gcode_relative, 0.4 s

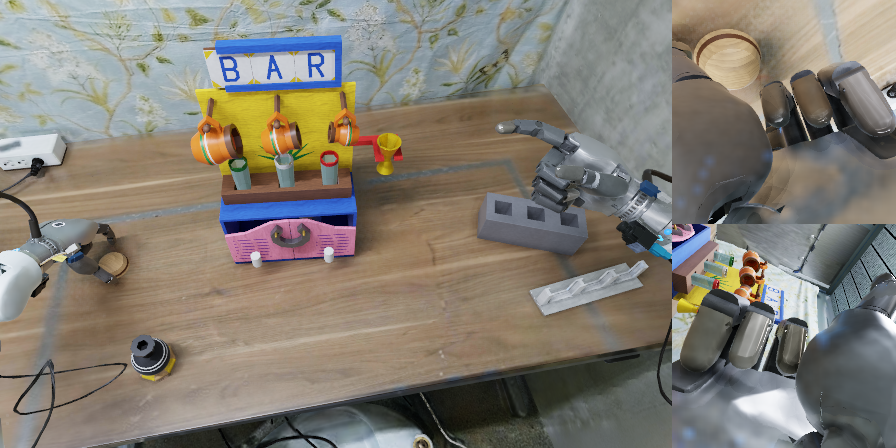R 423 -280 400, -11 98 19, -95 -16 27, 92, tips -68 -109 234, -70 -222 234, -22 -139 139, -2 -145 133, 13 -153 127. L 641 396 21, 0 1 -100, 99 14 0, 80, tips -62 126 218, -65 222 219, -21 150 135, -3 156 125, 14 163 110. Camera 108 26 793, 57 -12 -82, -20 -98 0

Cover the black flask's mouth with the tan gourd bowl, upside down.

T1 G91 G1 X0.0 Y0.0 Z0.0 A0.0 B0.0 C0.0 S93.6
T2 G91 G1 X0.2 Y0.1 Z-7.8 A0.0 B0.0 C0.0 S82.4
